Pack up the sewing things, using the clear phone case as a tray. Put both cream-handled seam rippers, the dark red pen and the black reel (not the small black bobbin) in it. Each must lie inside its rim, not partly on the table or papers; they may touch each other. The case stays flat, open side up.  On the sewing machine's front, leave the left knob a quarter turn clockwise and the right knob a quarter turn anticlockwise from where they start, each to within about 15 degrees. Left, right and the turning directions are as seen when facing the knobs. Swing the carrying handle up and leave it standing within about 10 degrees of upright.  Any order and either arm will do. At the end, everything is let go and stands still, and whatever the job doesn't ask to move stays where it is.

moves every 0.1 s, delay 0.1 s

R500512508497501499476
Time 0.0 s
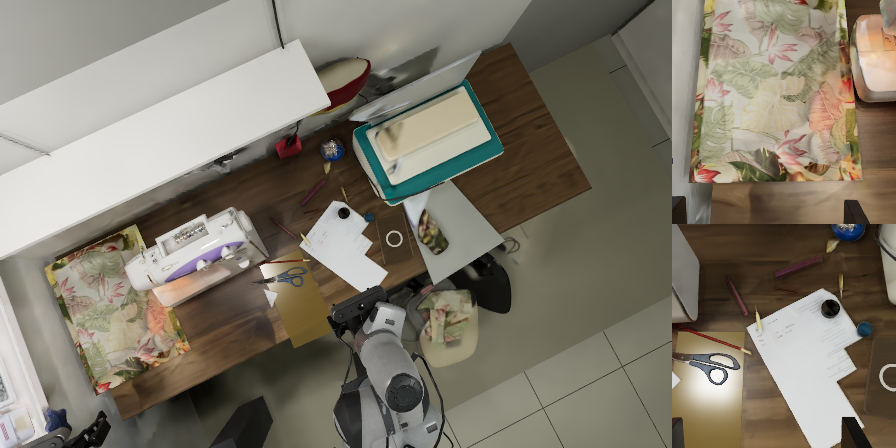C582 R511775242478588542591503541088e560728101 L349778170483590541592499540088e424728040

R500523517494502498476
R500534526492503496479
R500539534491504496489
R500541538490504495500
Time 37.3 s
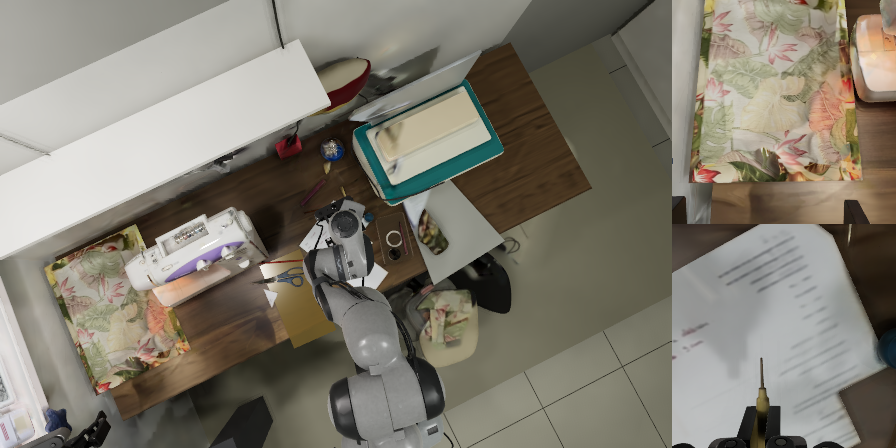C582 R513855285503600499591498541009e525712198 L349778170483590541592499540088e424728040

R543495495500506503491
R544497496500506503491
R543498496500506503491
R543499497501506503491
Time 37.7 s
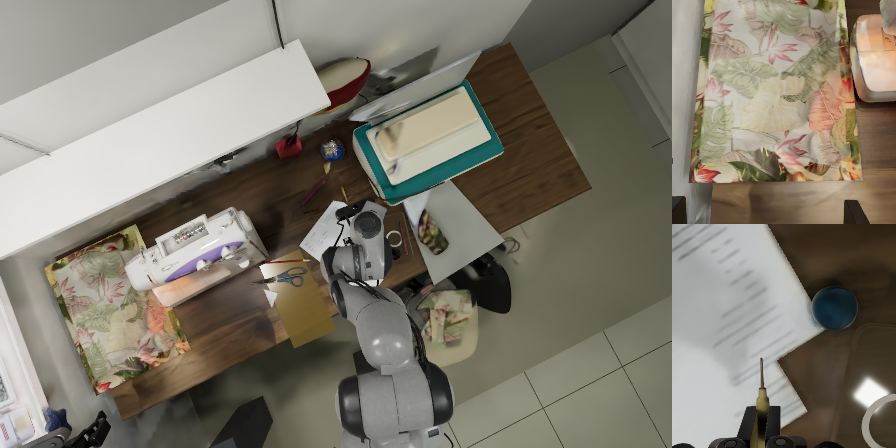C582 R527856284503600499594498533009e529711198 L349778170483590541592499540088e424728040

R543500497501506503491
R529498498501504503491
R526499498500503503491
R523500499500503503491
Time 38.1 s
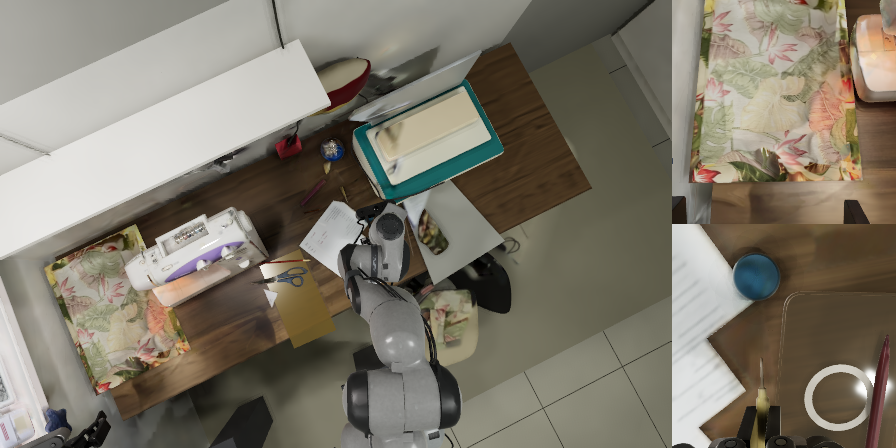C582 R539858283503600499596498527009e532711198 L349778170483590541592499540088e424728040

R523501500501503503491
R518501501
R516501501
R513502502500500502491
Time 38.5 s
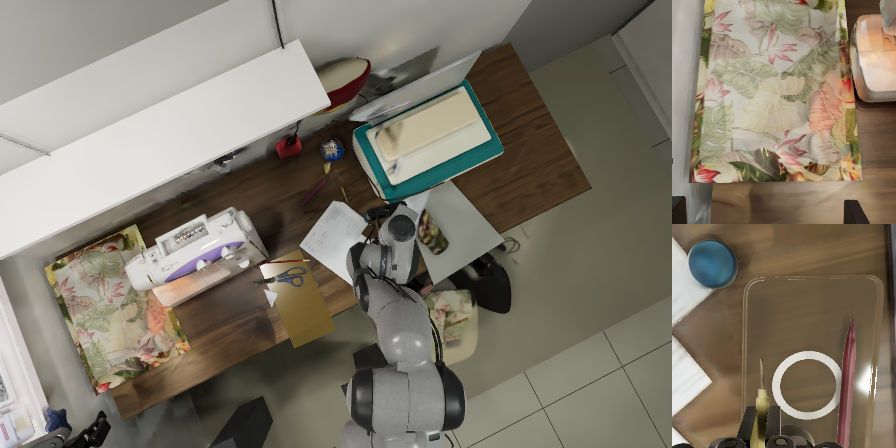C582 R545858283502600499597498523009e534711199 L349778170483590541592499540088e424728040

R512502502500501502491
R512502503
R511502503
R511502504500500502491
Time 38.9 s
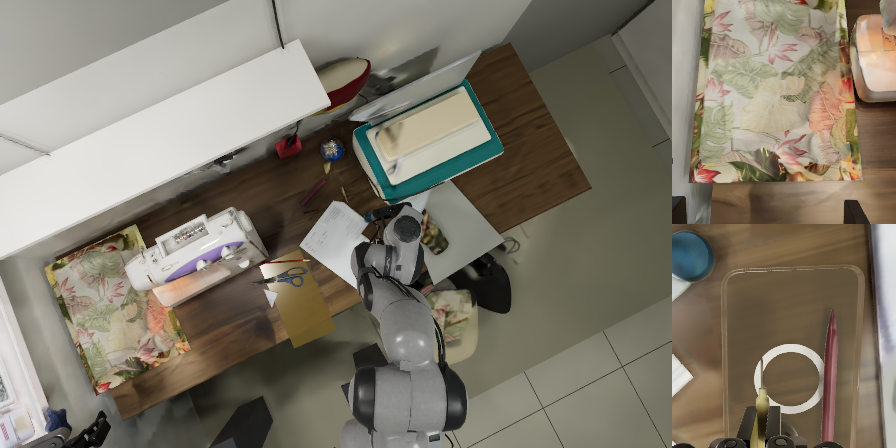C582 R548858282502600499598498521009e535712199 L349778170483590541592499540088e424728040

R511502504
R510502504501500502491
R507502505
R504501505
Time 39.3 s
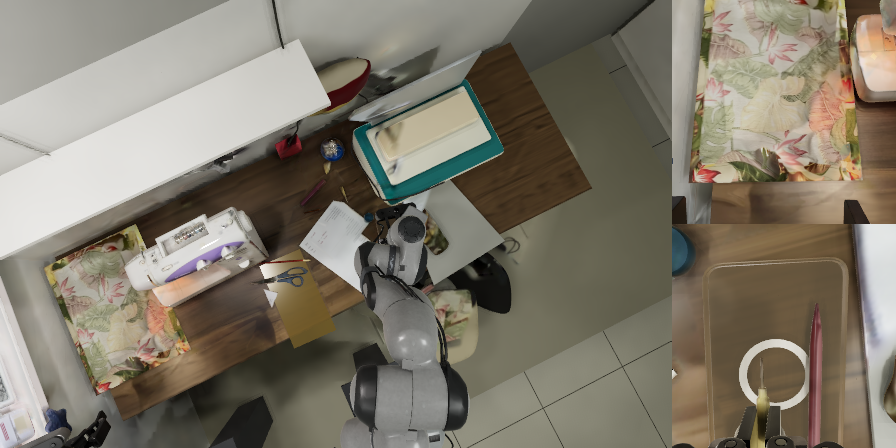C582 R551859282502600499598498520009e535712199 L349778170483590541592499540088e424728040

R502501504
R502500504
R501500504
R502500504
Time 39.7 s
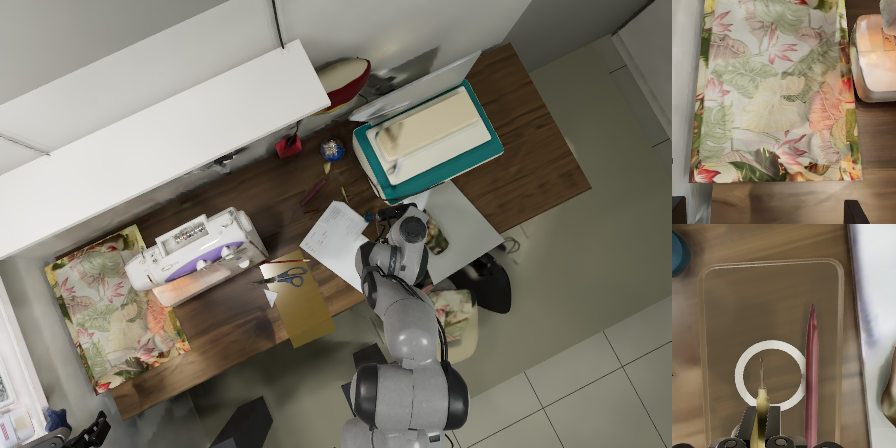C582 R551859282501600499598499520009e535712199 L349778170483590541592499540088e424728040

R501500504
R500500504
R499500504
R498500503
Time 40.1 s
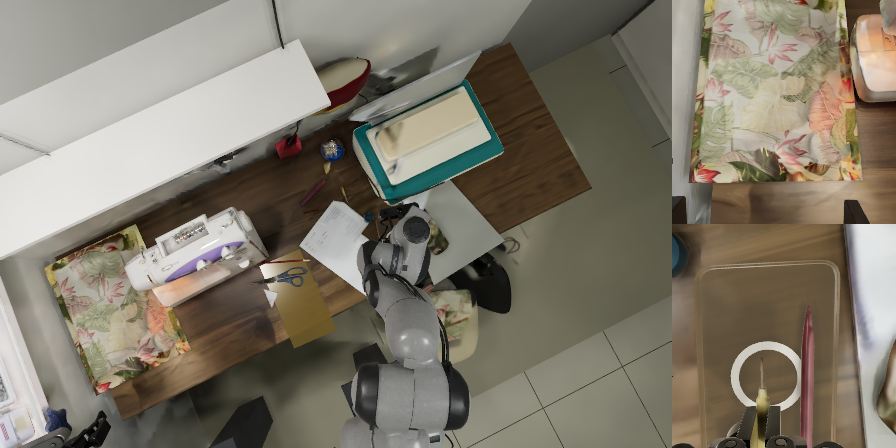C582 R552859283501600500598499521009e536712200 L349778170483590541592499540088e424728040

R498500501
hold
hold
hold
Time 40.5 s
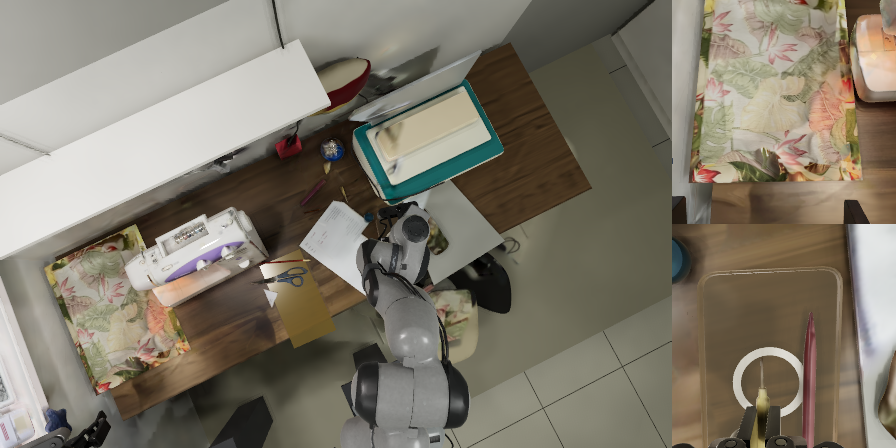C582 R551859283501600500598500521009e536712200 L349778170483590541592499540088e424728040

hold
R499506505502501501491
R498512511505501502491
R499519514506501501491
R500525513505500501491
R501524509504500500491
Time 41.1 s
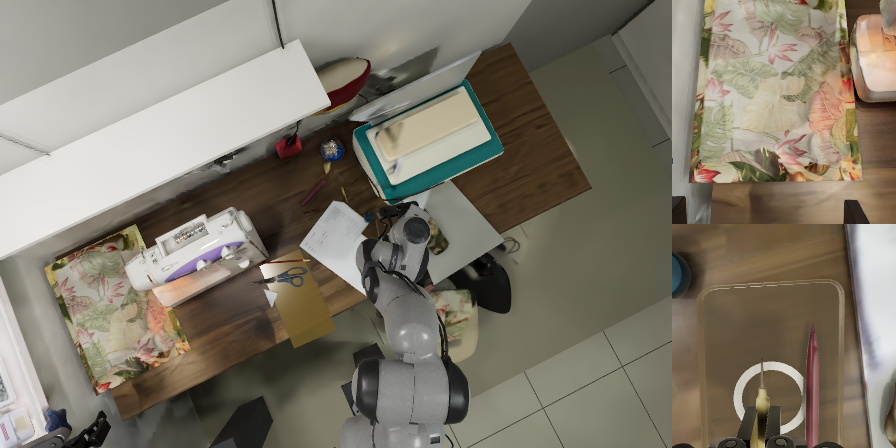C582 R551863286499600504598501520009e536714203 L349778170483590541592499540088e424728040

R501520506
R501514505
R501509504
R501505504
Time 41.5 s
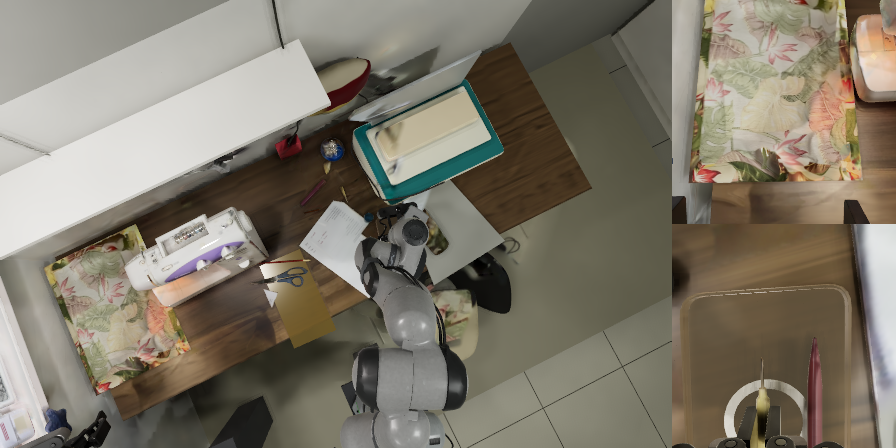C582 R551868287498600505598501519009e536717207 L349778170483590541592499540088e424728040

R501503503
R501501503501499500514
R501501502501499500507
R501499502501499499507
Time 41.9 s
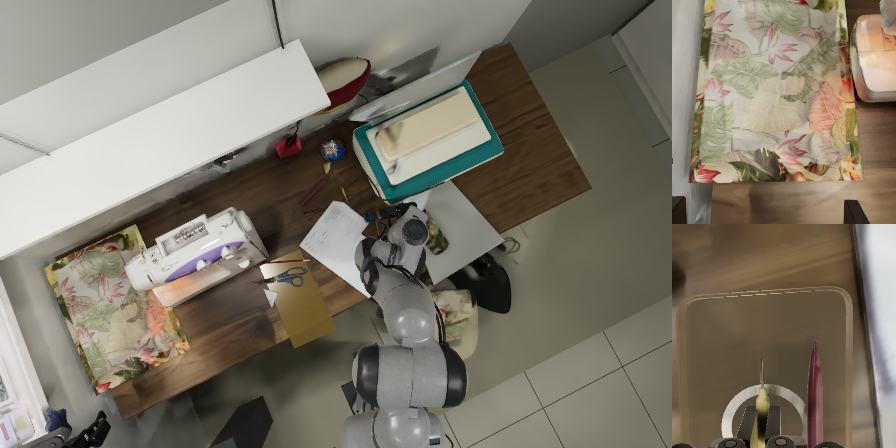C582 R551869287498600505598501520011e537717208 L349778170483590541592499540088e424728040

R500498502501500499505
R498480502
R496462503
R483454501500499499514
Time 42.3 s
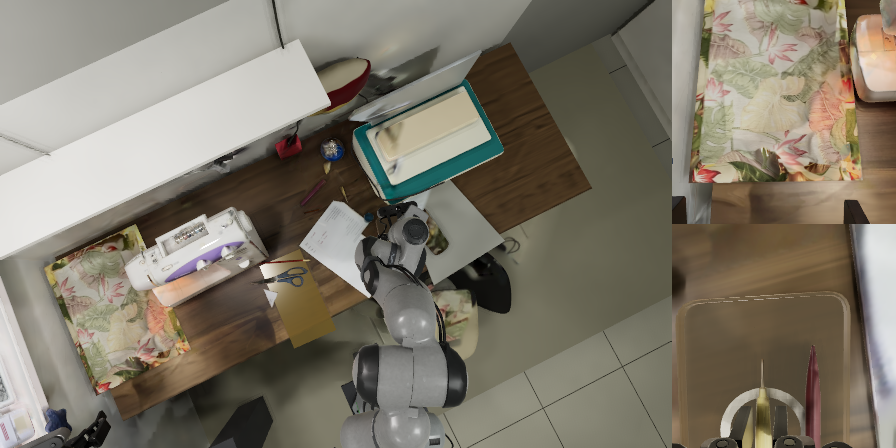C582 R551867289498600507598500520016e536716206 L349778170483590541592499540088e424728040

R470451495498498499514
R458461490496498499511
R453473487496498498500
R453483486495498498500
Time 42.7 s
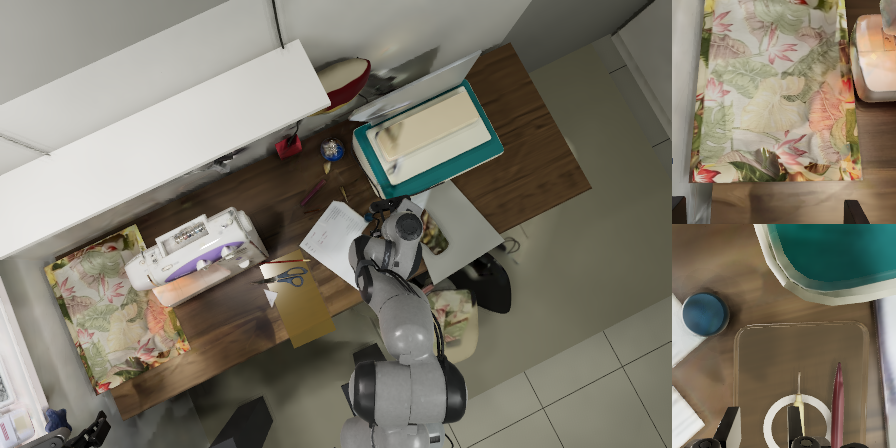C582 R540856291497600506597501523030e534713201 L349778170483590541592499540088e424728040

R454488486495498497500
R457490492495498497500
R458490500495498497500
R462492512495498497500
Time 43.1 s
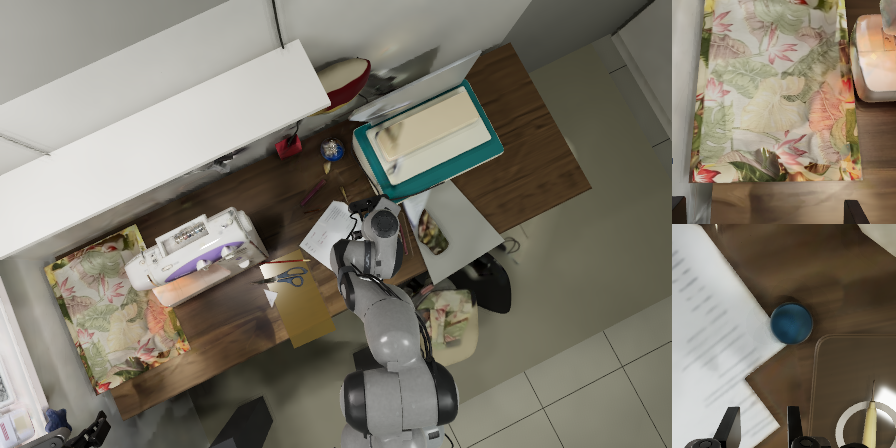C582 R526855290498600503596501527030e530712199 L349778170483590541592499540088e424728040

R467496522496498497500
R474502531497498497500
R479508537497498497500
R484511542497498496500
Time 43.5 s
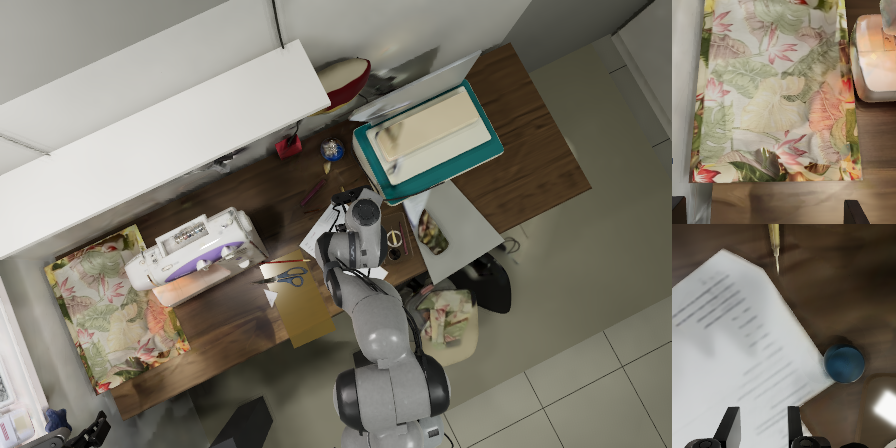C582 R515853297497600502595502530030e527715203 L349778170483590541592499540088e424728040

R487512545497498496500
R492510533497499496500
R495509531498499497500
R497508528498499497500
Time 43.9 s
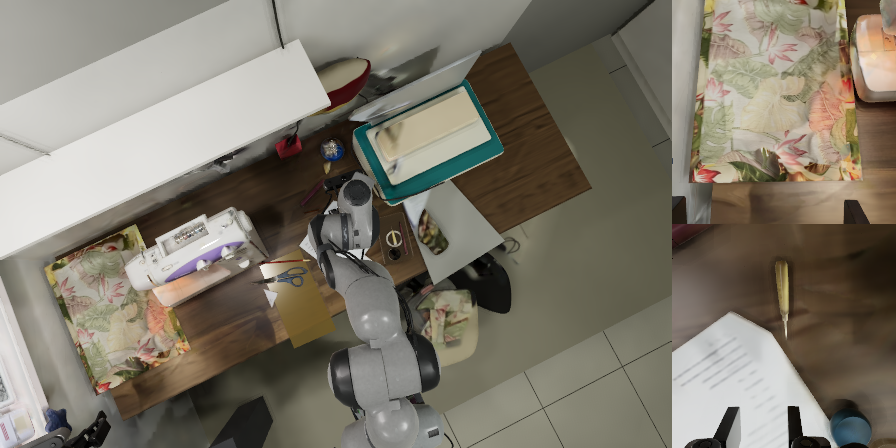C582 R512856308497600501595502532030e524721211 L349778170483590541592499540088e424728040

R497506527498499497500
R498504520498499497500
R500503517498499497500
R501503515498499497500
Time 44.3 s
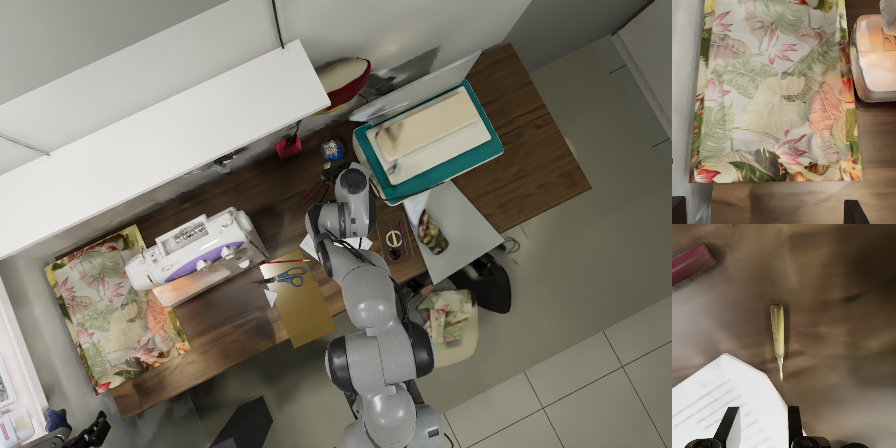C582 R510858315498600501595502533030e523726216 L349778170483590541592499540088e424728040

R501502513498499497500
R502502512498499497500
R503502510498499497500
R503501510498499497500
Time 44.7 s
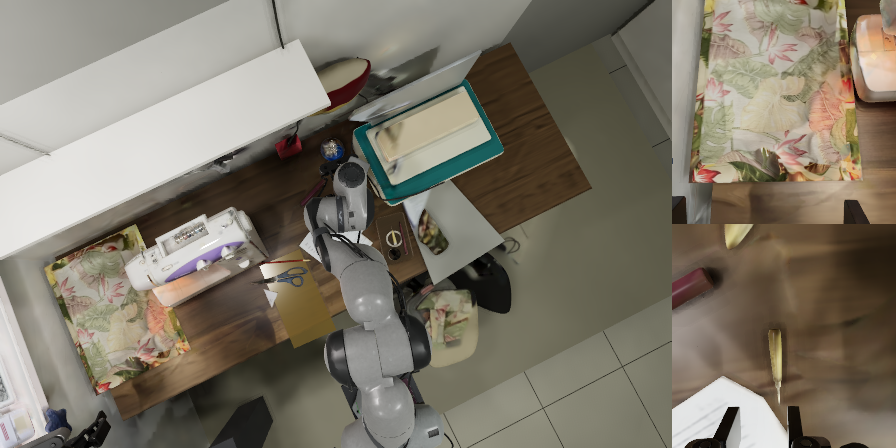C582 R509859319498600501594502533030e522729218 L349778170483590541592499540088e424728040

R504501509498499497500
R504501509498498497500
R504500506498498497500
R504499503498499497500
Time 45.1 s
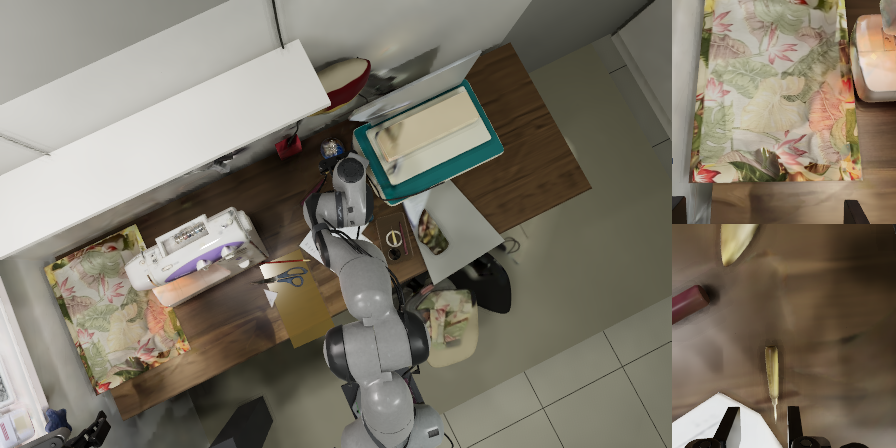C582 R509859322498600501594502533030e522731220 L349778170483590541592499540088e424728040

R504499500498499497500
R505498499498499497500
R505498498498499497500
R505498498498499497500
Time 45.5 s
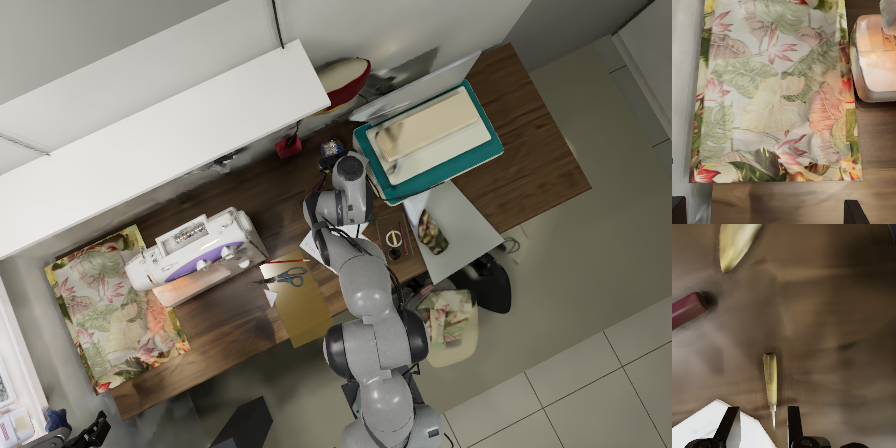C582 R509859323498600501594501534030e522732221 L349778170483590541592499540088e424728040

R504498498
R503499499
hold
hold
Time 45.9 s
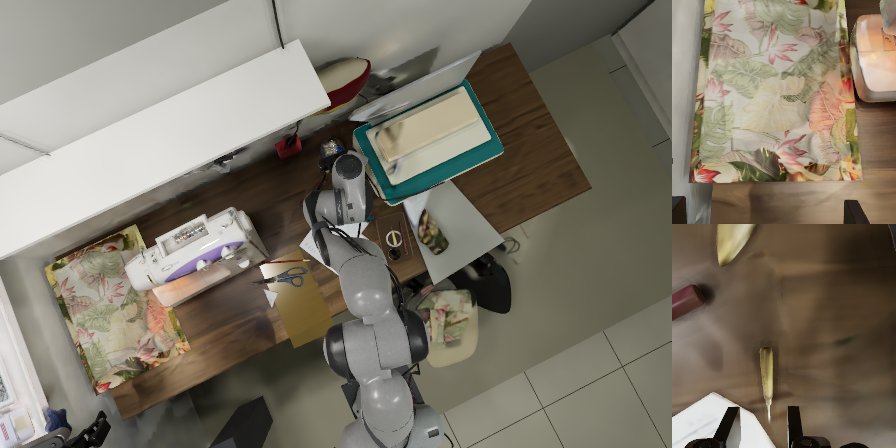C582 R510859322500600499594500535030e522732221 L349778170483590541592499540088e424728040

hold
hold
R498508505
R496515510500499500500
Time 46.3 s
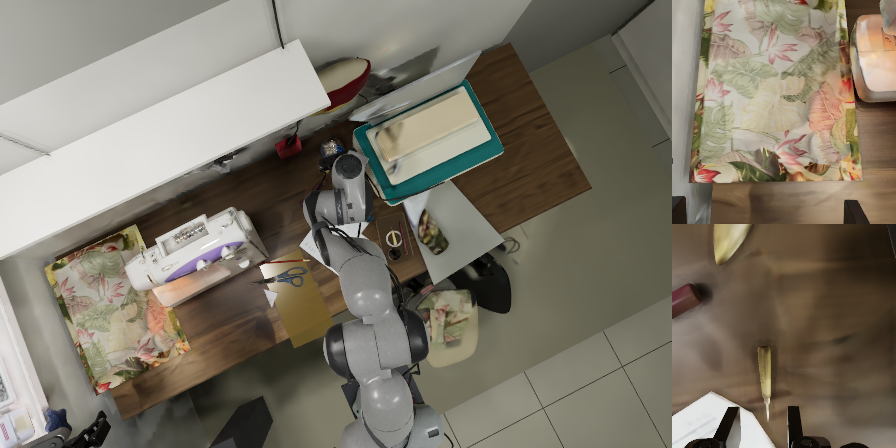C582 R510859322500600499594500534030e522733221 L349778170483590541592499540088e424728040

R495523514
R494529515
R495526512
R495521509
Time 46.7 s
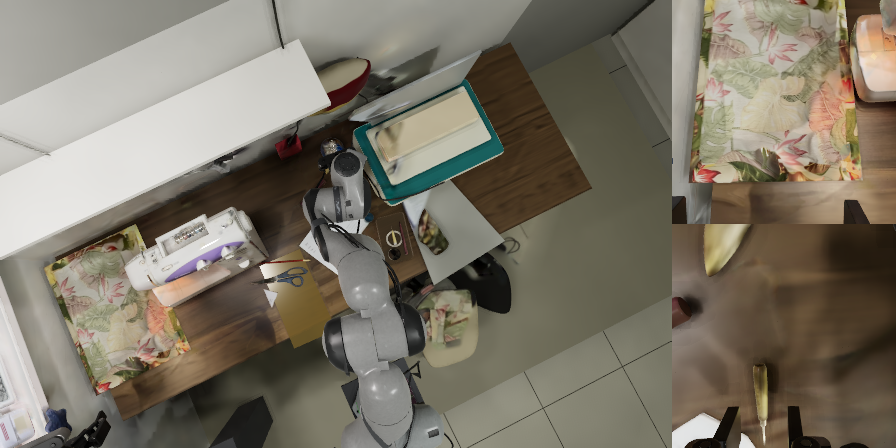C582 R509866325501600498594500535030e521737224 L349778170483590541592499540088e424728040

R496514507
R496509506
R496506505
R496505505
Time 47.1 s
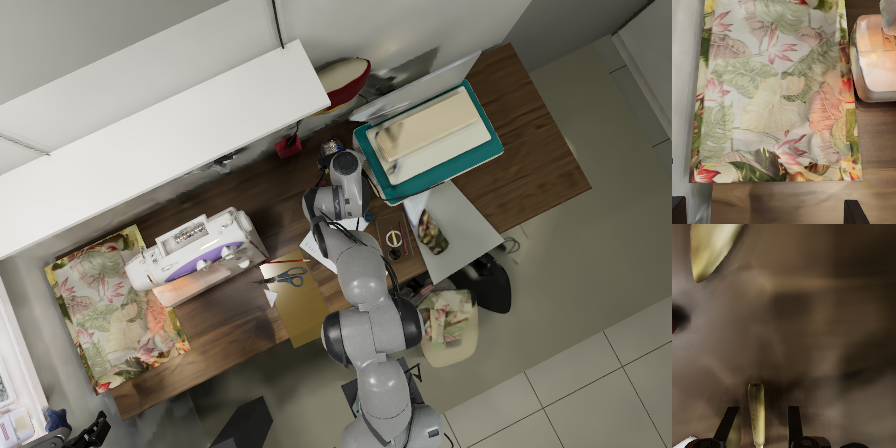C582 R509870326502600497594499535030e521741226 L349778170483590541592499540088e424728040

R496504505
R496504505502499502500
R496503504502499502500
R497502504502499502500
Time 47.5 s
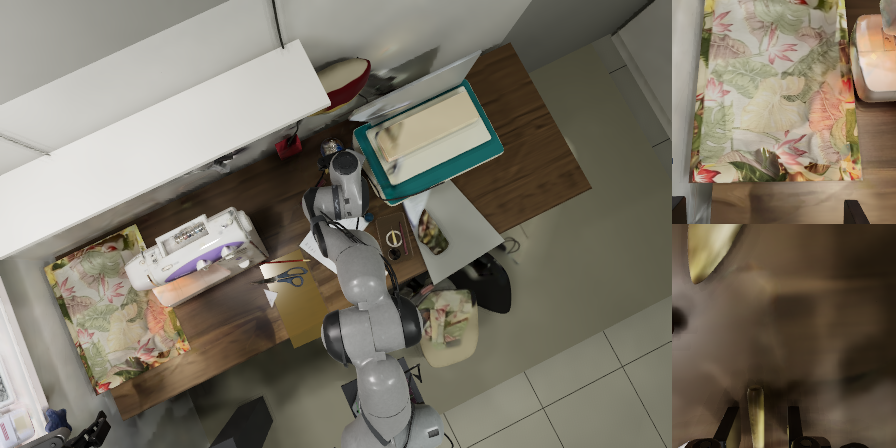C582 R509871326502600497594499535030e521742227 L349778170483590541592499540088e424728040

R497501504502499502500
R497501504502499502500
R497501504502499502470
R498501503502499501470
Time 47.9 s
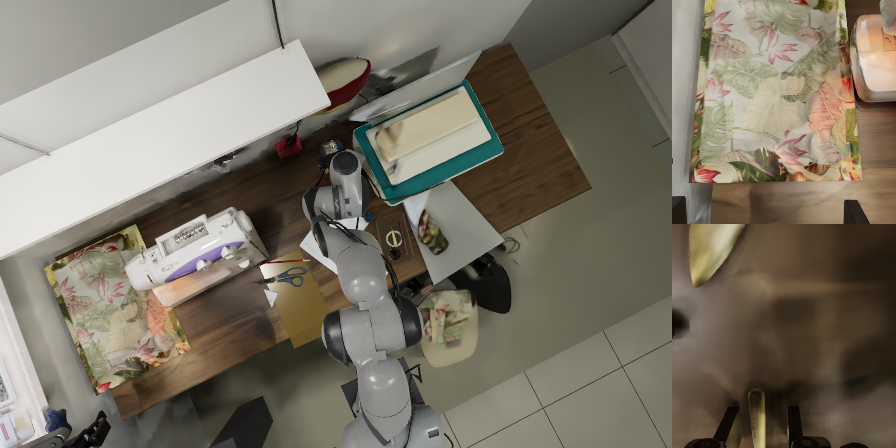C582 R509871326501600498594500535027e521742227 L349778170483590541592499540088e424728040

R498501501501499501473
R499501500501499501483
R500501499500499500492
R500501498500500500492
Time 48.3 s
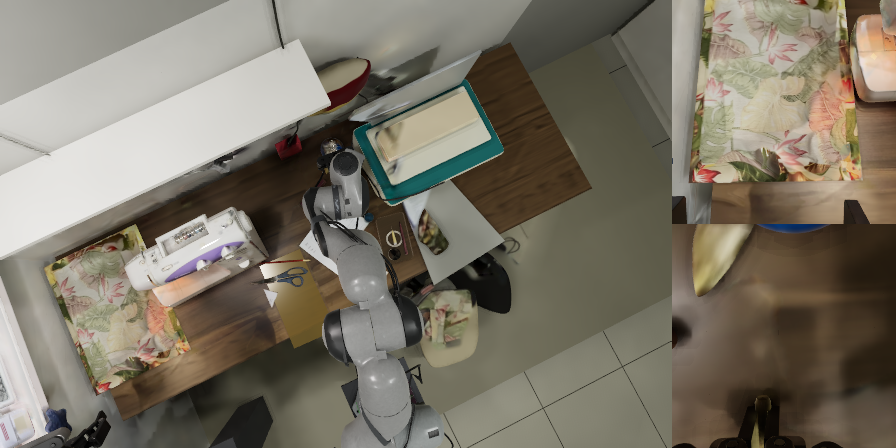C582 R508871327500600499593500536008e521742227 L349778170483590541592499540088e424728040

R500501498500500500492
R500501498
R500501498
R500501498
R500501497
R500483497
R501466496
R504453485
R506443474499502500492
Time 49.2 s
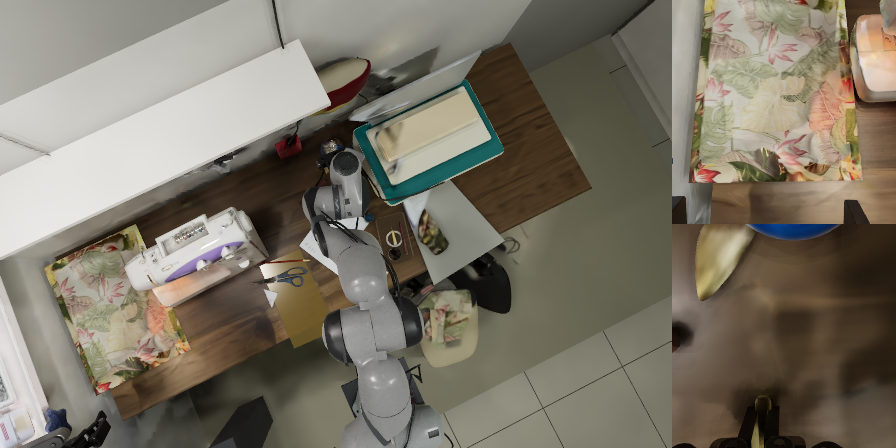C582 R508868328500600501593500536008e521739225 L349778170483590541592499540088e424728040

R509450458498503500492
R511461447497504499492
R513472440497504499492
R513479439498505499492
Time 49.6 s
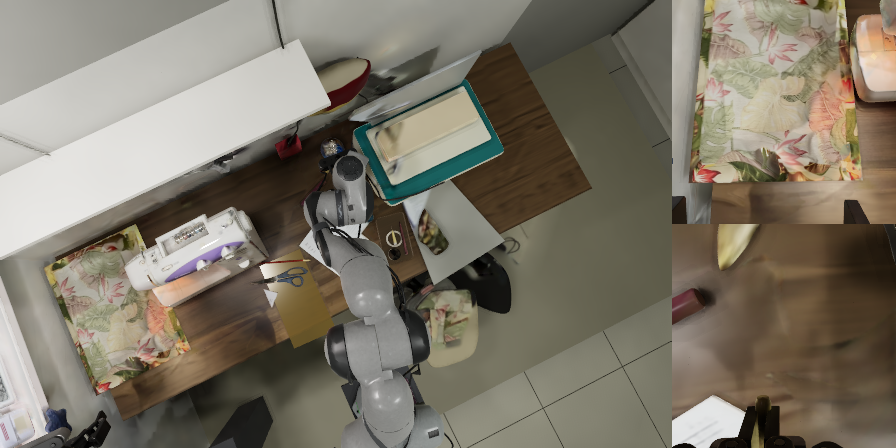C582 R511858319499600500594501535008e523729218 L349778170483590541592499540088e424728040

R516483443499506499492
R519484445500506499492
R524486450501506499492
R528488453501506499492
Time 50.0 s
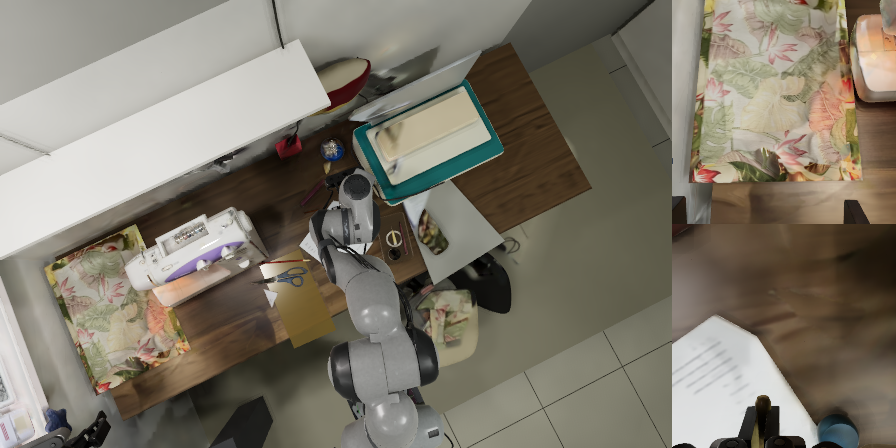C582 R516857305500600499595501532008e525721210 L349778170483590541592499540088e424728040

R531490457501507499492
R533492461501506500492
R535494466501506500492
R537496469501505500492
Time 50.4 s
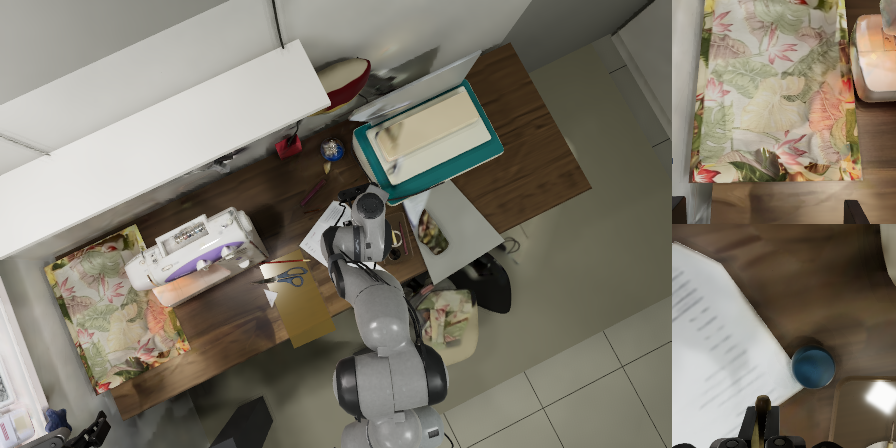C582 R526857294501600499597500526008e528716205 L349778170483590541592499540088e424728040

R527494478501503500492
R524494481501502501492
R521494485501502501492
R521494486
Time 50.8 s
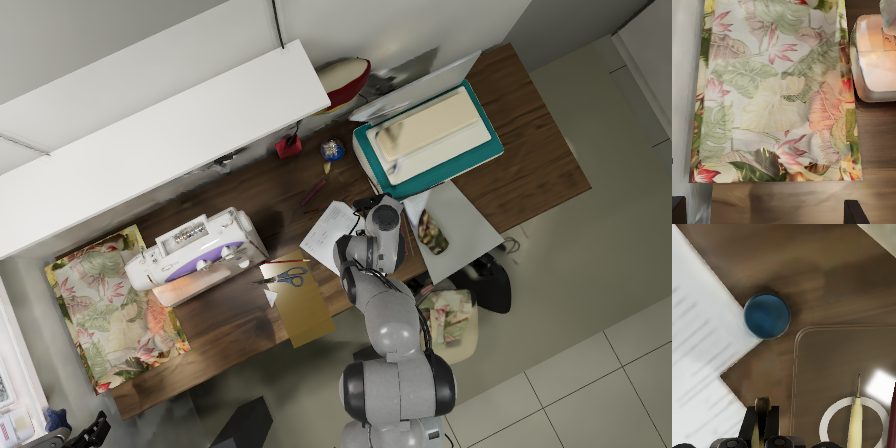C582 R535859288501600499597500523008e531714202 L349778170483590541592499540088e424728040

R516493490
R514493492501501500492
R511493493
R511493494501501500492
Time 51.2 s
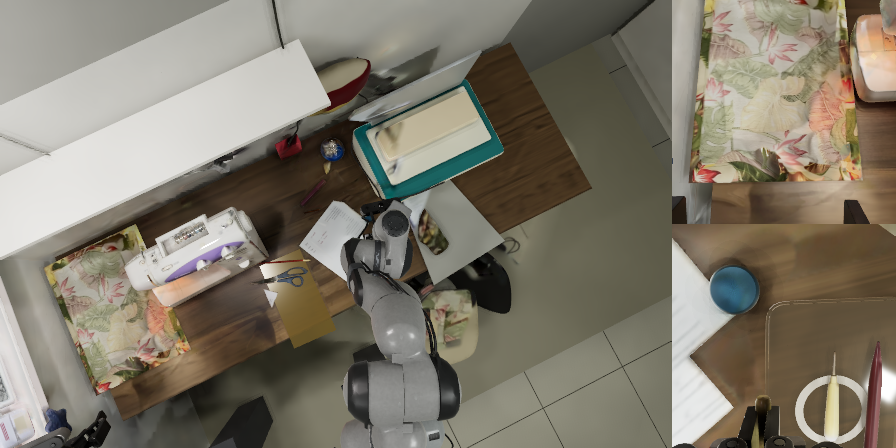C582 R540860286501600499598500522008e532713202 L349778170483590541592499540088e424728040

R510492494
R510492495
R509492495501501501492
R509492496
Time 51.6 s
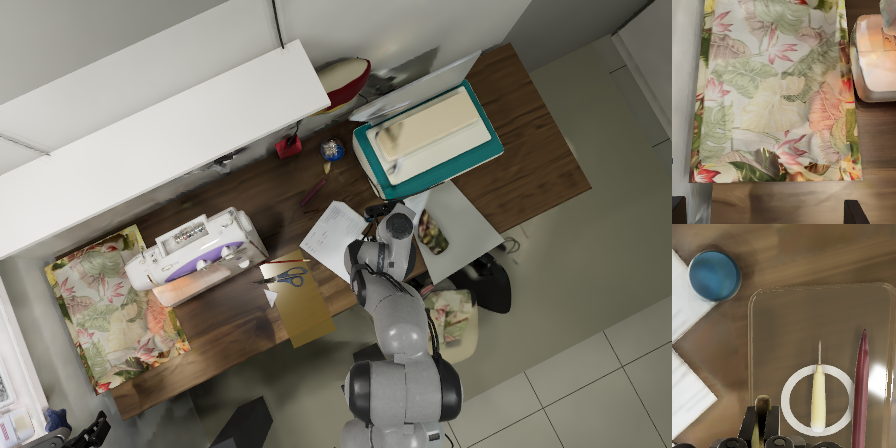C582 R543861284501600499598499521008e533713202 L349778170483590541592499540088e424728040

R508492496
R506491497
R503490498
R501490499
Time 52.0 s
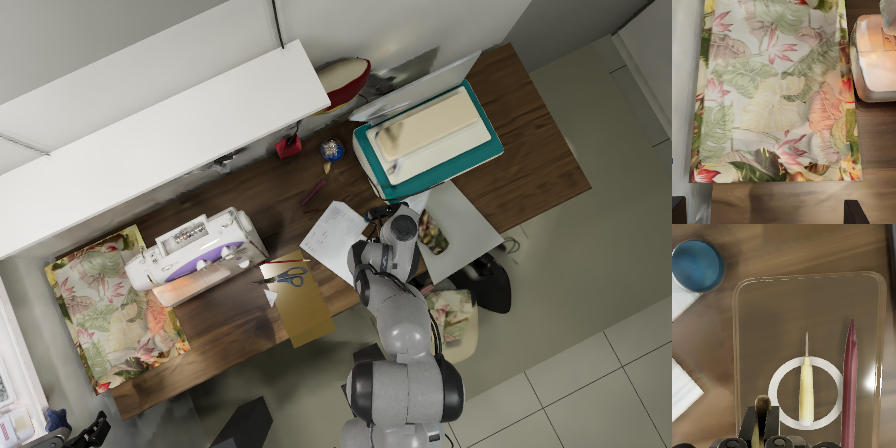C582 R545862283501600499598500520008e534713201 L349778170483590541592499540088e424728040

R500489500
R500491500
R500493499
R500497498
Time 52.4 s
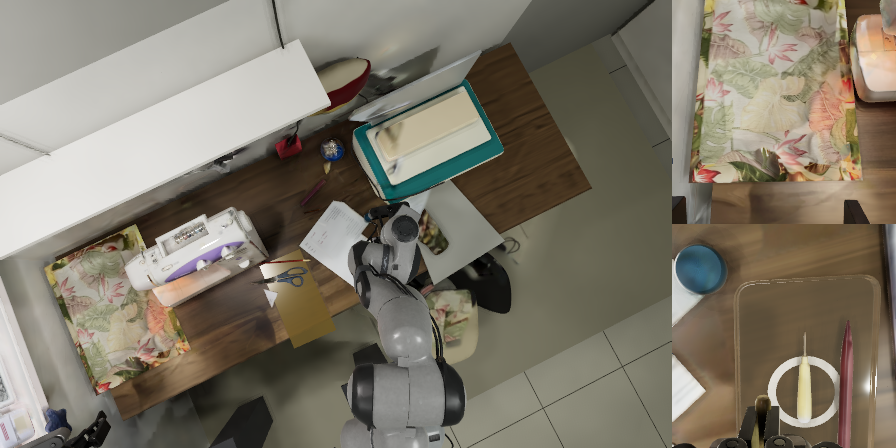C582 R545859284500600500598500520008e534712200 L349778170483590541592499540088e424728040

R500500498
R500501498
hold
hold
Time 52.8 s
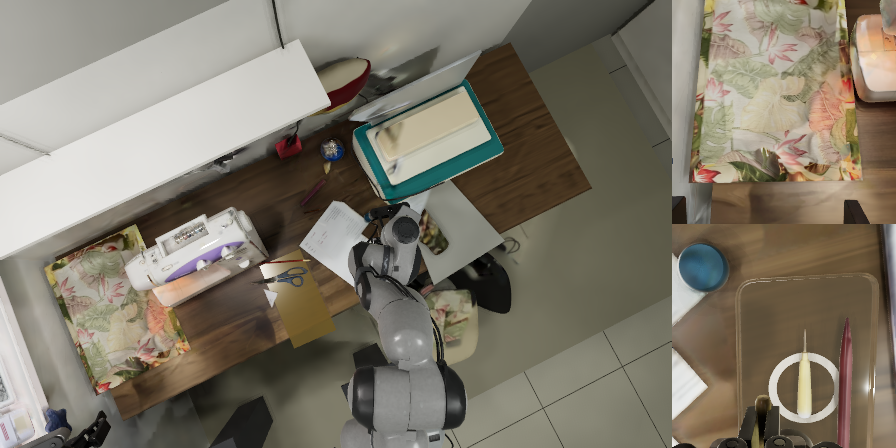C582 R545859283500600500598500520008e534712199 L349778170483590541592499540088e424728040

hold
R499506510505500501492
R497511520511501502492
R496519526515501503492
R497528526515501502492
R498529518510500501492
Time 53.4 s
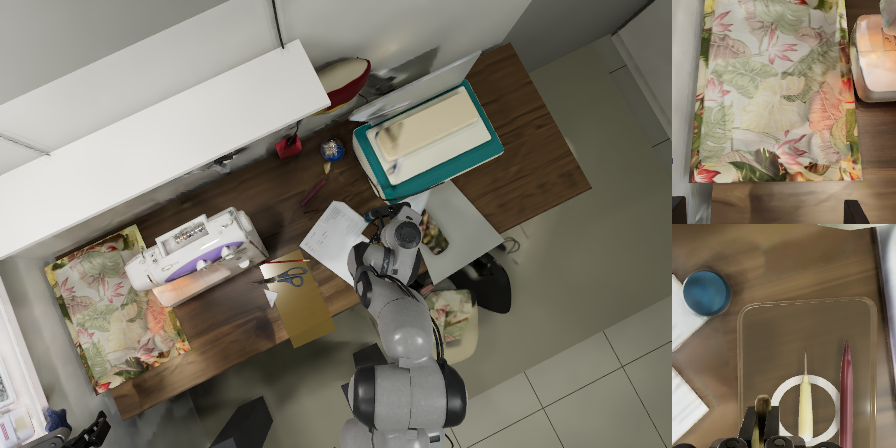C582 R544861288497599511598501519008e535713201 L349778170483590541592499540088e424728040

R500527512506500500492
R500521509503500500492
R499515509
R499511510
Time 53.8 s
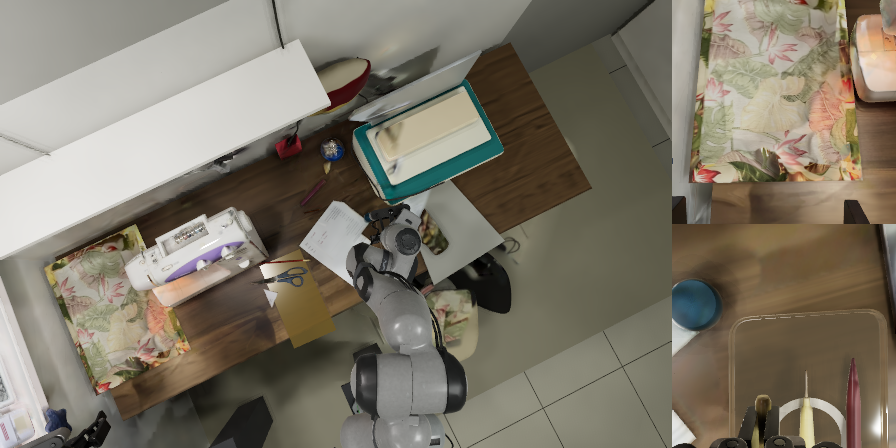C582 R544867288496599514598501519008e536715205 L349778170483590541592499540088e424728040

R498509511503500499492
R498508511503500499514
R498507511503500499508
R498506510503500499508
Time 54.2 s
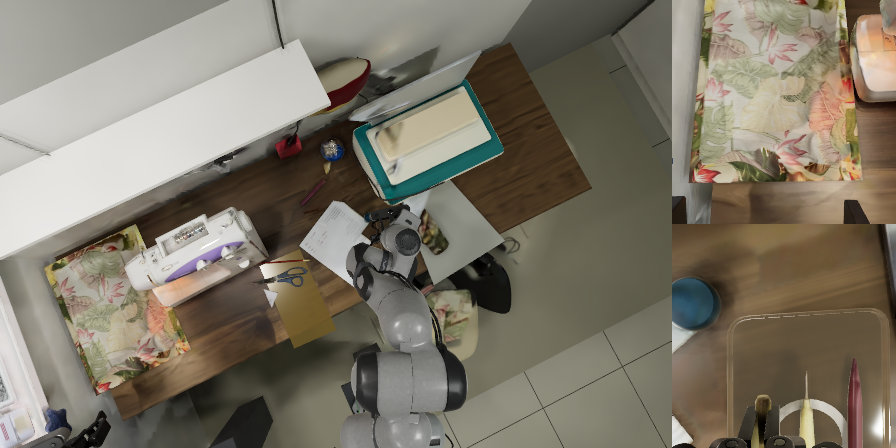C582 R544867288496599514598501519017e536716206 L349778170483590541592499540088e424728040

R498504510
R499489508502500500540 L505501513499505502460
R499473506501501500540 L510502525497510503460
R500473505501501500540 L509502525498510503460
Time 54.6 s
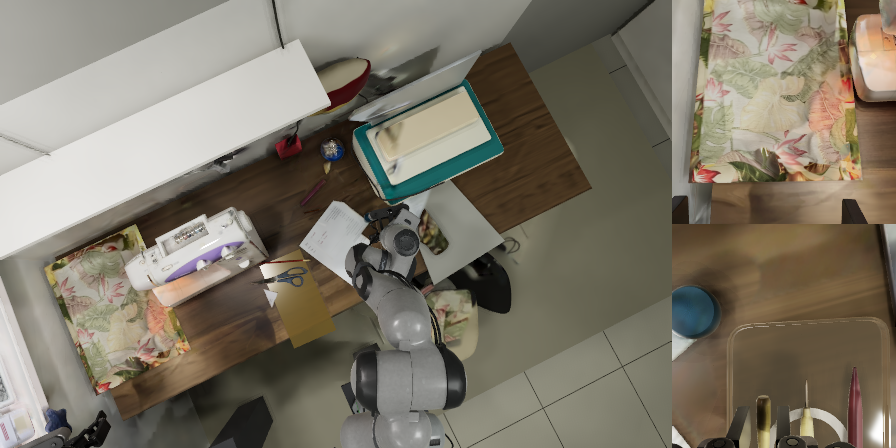C582 R544866291497599517598500520029e536716205 L350778171483590541592500538076e422727041

R501462499500501500540 L509502531497511504466
R501455492498501500540 L508502533497512505475
R502453488498501500540 L508502534497513505485
R504449482498501500531 L509502536496514505494
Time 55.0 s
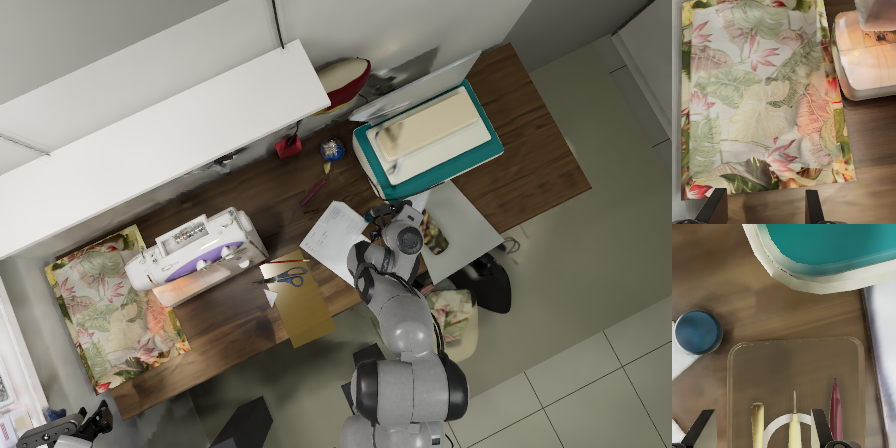C582 R545857293497598518598500520067e536712199 L353779178484590540596504529041e417722044

R506449476498501500521 L509502538496514505500
R507453473497501500512 L508502536496513505500
R509453470497501500500 L508502537496514506500
R509453469 L508503538497514506500
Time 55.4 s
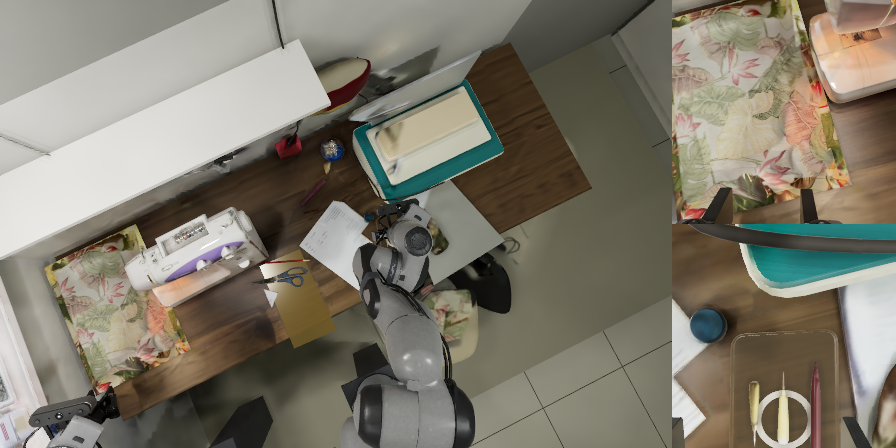C582 R548844290496598518598500521088e537706188 L357780187486591539598508517042e412716050

R509456469 L508502536497514506500
R510455469 L510503540496515506500
R511454468 L511503545496517507500
R508465473 L508502536497514506500
